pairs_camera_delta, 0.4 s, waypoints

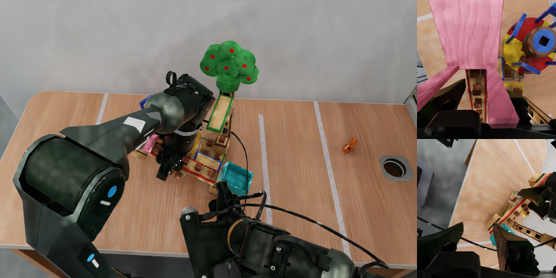R 27 163 639, -19 11 97, -26 -96 6, 57. L -79 44 729, -24 51 83, 32 -76 56, 50. Camera 712, 0 -58 -81

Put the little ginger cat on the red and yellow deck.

R: position x=+0 y=+0 z=+0 rotation rx=+0.0 ry=+0.0 rz=+0.1 grip=+1 | L: position x=+0 y=-4 z=-4 rotation rx=+0.8 ry=-0.2 rz=-0.1 grip=+1
